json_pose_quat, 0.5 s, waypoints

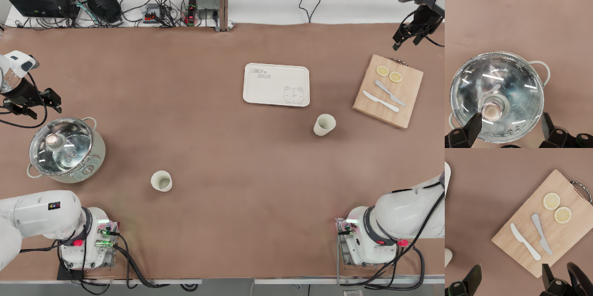R 603 -651 304, -9 -5 -99, 30 -95 2, 74. L 340 597 288, -3 -1 -100, 29 -96 0, 73. Camera -83 8 1068, 36 1 -93, 0 -100 -1
{"right": {"position": [0.603, -0.651, 0.304], "rotation": [0.016, 0.987, 0.150, -0.050], "gripper": 0.074}, "left": {"position": [0.340, 0.597, 0.288], "rotation": [0.003, 0.989, 0.147, -0.017], "gripper": 0.073}}

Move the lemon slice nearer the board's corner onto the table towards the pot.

{"right": {"position": [0.641, -0.680, 0.230], "rotation": [0.002, 0.979, 0.202, -0.022]}, "left": {"position": [0.276, 0.639, 0.239], "rotation": [-0.003, 0.981, 0.193, -0.001], "gripper": 0.074}}
